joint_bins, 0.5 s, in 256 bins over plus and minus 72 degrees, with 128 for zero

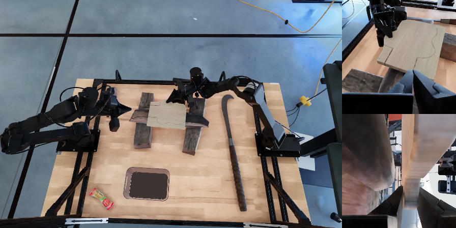R joints -36 137 78 48 -71 -100, 179 52 129, -57 82 -5, -3 4 100, 11. L joints 27 31 31 -27 9 6, 86 221 227, 24 -85 -47, -96 -26 -2, 0. Camera -302 25 1027, 42 1 -91, 2 -100 0

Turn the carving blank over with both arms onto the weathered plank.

128 131 128 131 128 128 0 128 128 128 128 128 128 0
